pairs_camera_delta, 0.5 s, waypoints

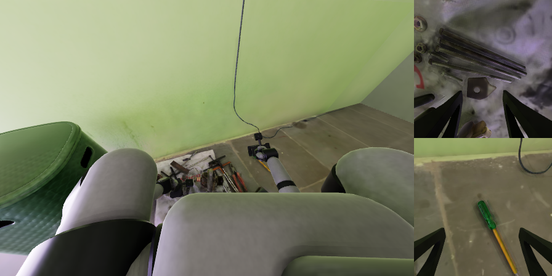R 346 73 812, 13 -4 99, 97 -18 -14, 89. L -176 352 753, 14 67 73, 23 69 -69, 47. Base. Camera 816, 0 -70 -71

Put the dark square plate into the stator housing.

L: position x=+0 y=+8 z=+9 rotation rx=-0.2 ry=-1.6 rz=-0.6 grip=+1 | base forward=+0 left=+0 turn_left=+0.0
